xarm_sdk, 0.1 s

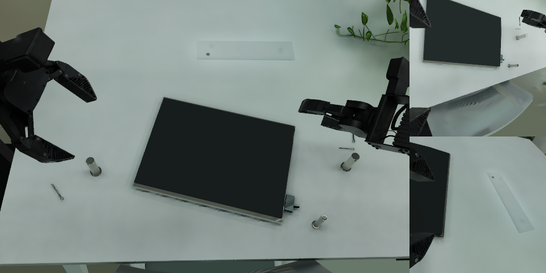R 591 -291 140, 54 46 -70, -8 -81 -59, 76. L 449 162 312, -11 -59 -80, -98 20 -1, 107. Camera 145 -3 866, 47 -4 -88, -2 -100 4
right.set_servo_cartesian([591.4, -291.3, 140.3, -140.2, -23.6, -24.4])
right.set_gripper_position(601)
left.set_servo_cartesian([448.9, 162.5, 311.9, -179.2, -37.2, -102.1])
left.set_gripper_position(843)

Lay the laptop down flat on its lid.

right.set_servo_cartesian([578.9, -300.0, 171.8, -139.0, -24.0, -24.8])
right.set_gripper_position(716)
left.set_servo_cartesian([448.8, 162.5, 311.8, -179.1, -37.1, -102.1])
left.set_gripper_position(848)
